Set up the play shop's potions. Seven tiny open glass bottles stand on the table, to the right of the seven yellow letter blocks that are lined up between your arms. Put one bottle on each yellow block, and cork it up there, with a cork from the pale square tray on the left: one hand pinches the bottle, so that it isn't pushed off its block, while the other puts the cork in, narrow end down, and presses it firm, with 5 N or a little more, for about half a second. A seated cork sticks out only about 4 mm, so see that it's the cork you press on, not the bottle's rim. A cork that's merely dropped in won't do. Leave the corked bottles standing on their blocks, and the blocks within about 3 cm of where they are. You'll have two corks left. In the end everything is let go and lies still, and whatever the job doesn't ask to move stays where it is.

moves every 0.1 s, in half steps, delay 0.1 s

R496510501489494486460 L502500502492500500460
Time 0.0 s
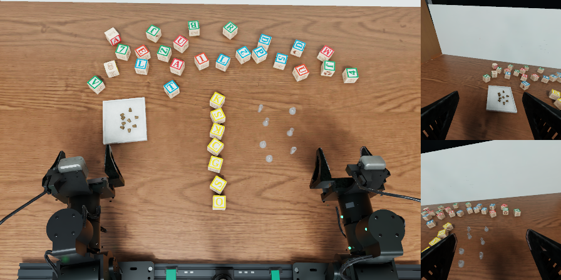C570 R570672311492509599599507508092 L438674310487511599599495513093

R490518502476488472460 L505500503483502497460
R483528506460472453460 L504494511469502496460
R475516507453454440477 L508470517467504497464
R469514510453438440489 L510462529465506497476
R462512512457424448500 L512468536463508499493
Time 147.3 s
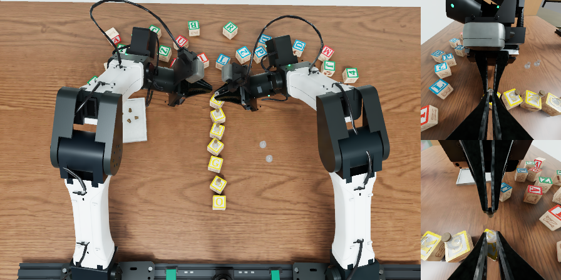C570 R506708358410542497497501600014 L504699359592540501502498400007

hold
hold
hold
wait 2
L508500500
L515500501
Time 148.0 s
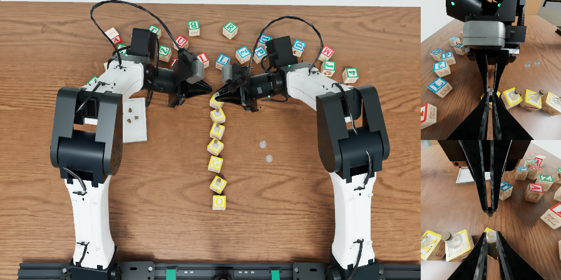C570 R506709358410543497497501600014 L504700359591540502503498400007

L516502499
L516502499
L514504499
L510502500
L508502500
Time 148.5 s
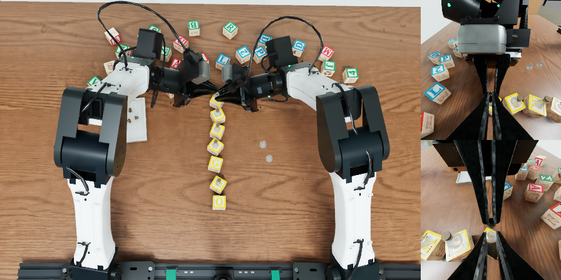C570 R506709358410543497497501600014 L507700359592540501502499400007

L506502501
L504502501
hold
hold
hold
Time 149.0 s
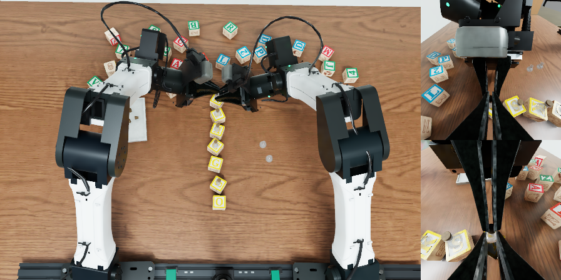C570 R506709358410543497497501600014 L508700359591540502503498400007

hold
L502502500498498500500
L502502500494496499500
L502504498492496500500
L502504498
L500506498
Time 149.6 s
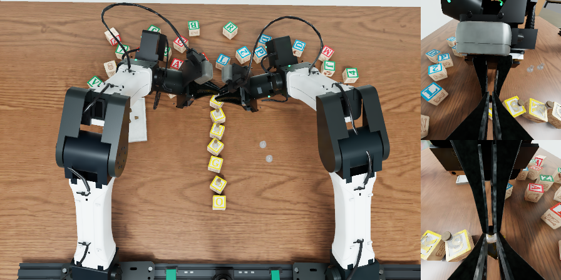C570 R506709358410543497497501600014 L508701359591540502505495400007

L500508498
L500508500498500500500
L500512498
L500514498
L500516498496500501500
L500514498
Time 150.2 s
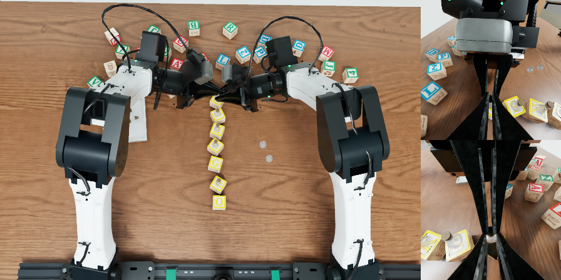C570 R506709358410543497497501600014 L508702359592540502505494400007

L500508498
L500506498
L500506498
L498504498
L500504498
L500504500
L500504500
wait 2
L500502500500500500508
L500502500500500500508
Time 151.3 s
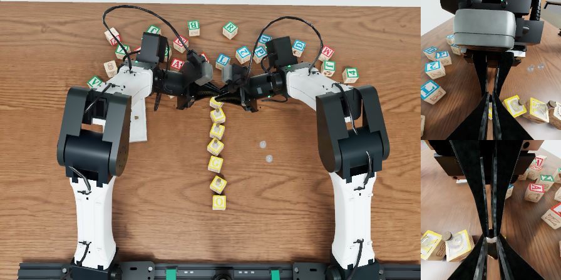C570 R506709358410543497497501600014 L508703358592540501505493400010

L500492502502500500505
L499482506506500501500
L502480508513502502500
L504478509518502500500
L504478509518502500500
L504480507516502501500
L503480505514502499500
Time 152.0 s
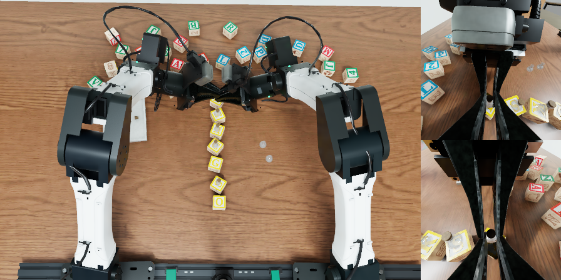C570 R506709358410543497497501600014 L509703358592540501504493400014

L503480505514502499500
L503480505514502499500
L503480504512502500500
L502480502510502500500
L502480502510502500500
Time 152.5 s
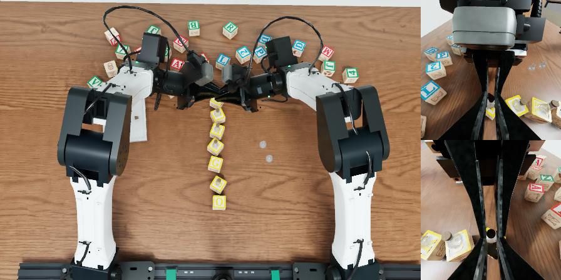C570 R506709358410543497497501600014 L509703359592540502504496400014

L502480502508502498500
L502480502
L502482502
L500482502
L498486502
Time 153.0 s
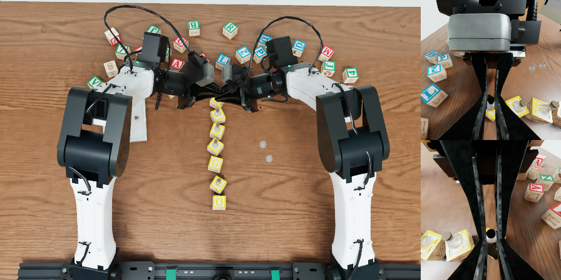C570 R506709358410543497497501600014 L509702359591541503503499400014

L498492502
L498496502
hold
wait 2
L500500500500500498485
R500498500 L500502500498500500485
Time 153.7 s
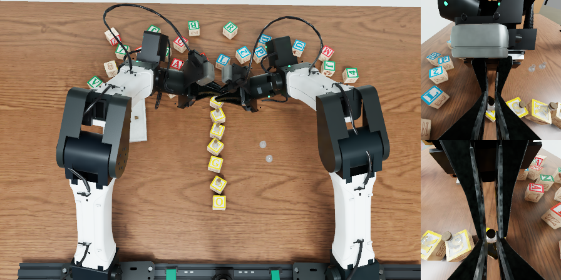C570 R506709358410543497497501600014 L509701359592540503503500400001

L500508498
L500514498496500501500
L499520496494500501500
L499526496492500502500
L498532492490500502500
L498540490488500502500
L496552489487498505500
L493564487483498508500
L489580486480496514500
L485594487479494519500
L483598487482492520500
